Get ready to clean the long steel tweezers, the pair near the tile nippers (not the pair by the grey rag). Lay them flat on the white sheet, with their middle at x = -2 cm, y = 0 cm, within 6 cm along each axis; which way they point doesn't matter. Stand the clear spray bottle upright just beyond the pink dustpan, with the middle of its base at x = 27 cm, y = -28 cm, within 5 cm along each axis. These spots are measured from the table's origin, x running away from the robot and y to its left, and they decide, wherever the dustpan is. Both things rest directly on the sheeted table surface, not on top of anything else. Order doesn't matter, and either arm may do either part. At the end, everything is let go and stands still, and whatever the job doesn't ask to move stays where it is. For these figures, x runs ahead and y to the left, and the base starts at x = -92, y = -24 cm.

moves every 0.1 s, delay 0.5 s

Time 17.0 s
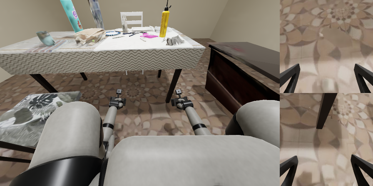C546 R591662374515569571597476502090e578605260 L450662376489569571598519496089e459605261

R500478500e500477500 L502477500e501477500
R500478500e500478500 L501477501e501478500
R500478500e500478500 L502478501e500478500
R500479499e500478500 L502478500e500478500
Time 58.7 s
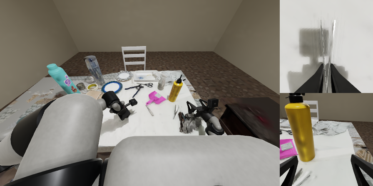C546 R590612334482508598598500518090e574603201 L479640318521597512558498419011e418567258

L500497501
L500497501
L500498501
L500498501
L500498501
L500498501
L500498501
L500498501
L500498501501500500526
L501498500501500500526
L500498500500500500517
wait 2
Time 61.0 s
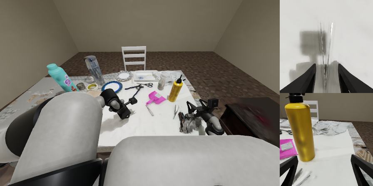C546 R590612334482508598598500518090e574603201 L479632320522596515559499419036e416561258

L501501497
L502500497
L502500498
L502500498
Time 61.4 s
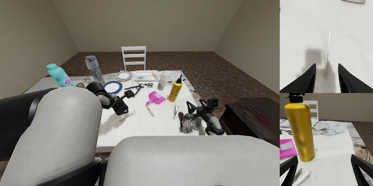C546 R590612334482508598598500518090e574603201 L478617321533591524559500419036e411539255

L502499499
hold
hold
L501500498
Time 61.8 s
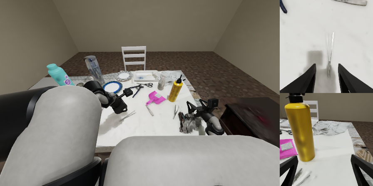C546 R590612334482508598598500518090e574603201 L478616321533591525559501419036e411536254

L501500498
hold
hold
hold
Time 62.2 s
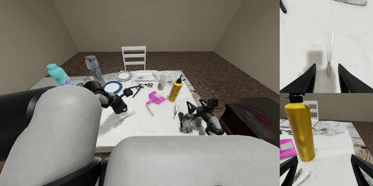C546 R590612334482508598598500518090e574603201 L478616321533591525559501419036e411536254

hold
hold
hold
hold
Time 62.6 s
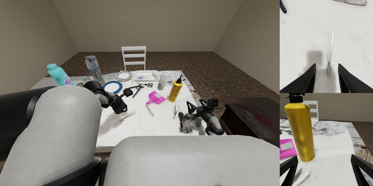C546 R590612334482508598598500518090e574603201 L478616321533591525559501419036e411536254

hold
hold
hold
hold
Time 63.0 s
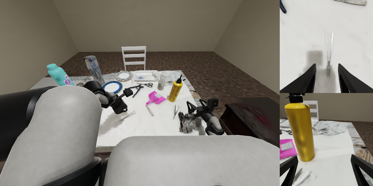C546 R590612334482508598598500518090e574603201 L478616321533591525559501419036e411536254

done
